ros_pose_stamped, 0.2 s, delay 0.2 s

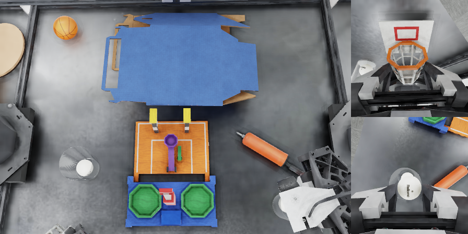R -143 -236 158, -5 19 -98, 95 31 1, 37. L -227 256 67, 33 30 -90, -67 74 0, 57. Camera -173 -7 781, 30 2 -95, 0 -100 -2
right_pose: {position: {x: -0.1426, y: -0.2362, z: 0.1576}, orientation: {x: -0.584, y: -0.806, z: -0.060, w: 0.077}}
right_gripper: {position: 0.0367}
left_pose: {position: {x: -0.2272, y: 0.2560, z: 0.0670}, orientation: {x: -0.351, y: 0.909, z: 0.082, w: 0.212}}
left_gripper: {position: 0.0571}

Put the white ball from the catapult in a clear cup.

right_pose: {position: {x: -0.1462, y: -0.2449, z: 0.1371}, orientation: {x: -0.577, y: -0.812, z: -0.055, w: 0.065}}
right_gripper: {position: 0.0320}
left_pose: {position: {x: -0.2242, y: 0.2606, z: 0.0583}, orientation: {x: -0.350, y: 0.907, z: 0.087, w: 0.217}}
left_gripper: {position: 0.0501}
